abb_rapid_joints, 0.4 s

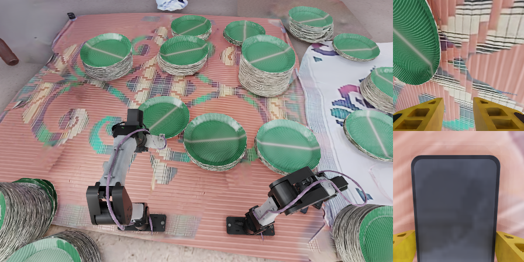R joints -68 92 46 -32 -10 -34, 135 -490 16, 23 -12 -96, -54 -84 -2, 70. L joints 2 75 65 -57 0 93, 299 239 172, 40 1 -92, -92 3 -40, 27. Camera -185 -5 982, 57 2 -82, 3 -100 0
T_ROB_R: MoveAbsJ [-68.1,92.3,46.2,-31.9,-10.0,-33.8], vmax, fine, tool0;
T_ROB_R: g_MoveTo 69.7;
T_ROB_L: MoveAbsJ [1.9,75.1,65.2,-56.7,0.3,93.1], vmax, fine, tool0;
T_ROB_L: g_MoveTo 26.9;

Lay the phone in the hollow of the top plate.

T_ROB_R: MoveAbsJ [-69.1,85.8,54.2,-45.3,-10.3,-35.3], vmax, fine, tool0;
T_ROB_R: g_MoveTo 57.9;
T_ROB_L: g_MoveTo 28.0;
